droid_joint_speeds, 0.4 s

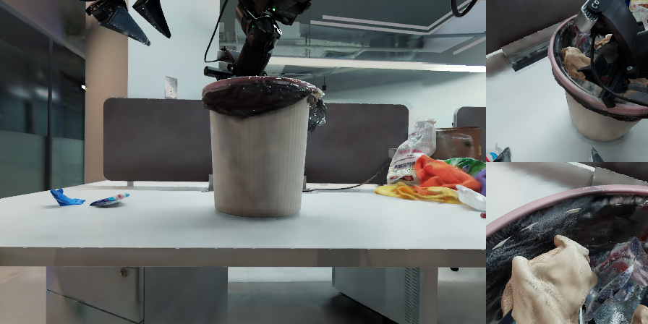R joints 31 133 141 -44 2 4, 550 29 232, 68 39 -62, 47 -88 -4, 38. L joints -15 84 89 -33 15 9, 422 161 335, 75 -45 -49, -51 -86 1, 53. Camera -47 -18 112, 100 3 -1, 3 -100 2

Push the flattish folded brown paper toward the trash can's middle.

[0.02, -0.13, -0.22, 0.05, 0.11, 0.02, 1.00, 0.00, 0.00, 0.00, 0.00, 0.00, 0.00, 0.39]
